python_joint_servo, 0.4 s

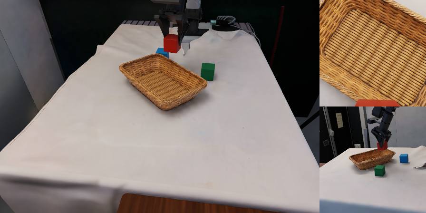R joints -7 110 96 -47 3 7, 437 -59 140, 47 -12 -88, -26 -97 -1, 45. Camera 1209 17 453, -77 -14 -62, -15 99 -3
arm.servo_j([-0.125, 1.923, 1.669, -0.819, 0.058, 0.126])
arm.gripper.move(0.045)

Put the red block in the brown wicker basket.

arm.servo_j([-0.160, 2.140, 1.934, -0.880, 0.109, 0.216])
arm.gripper.move(0.029)
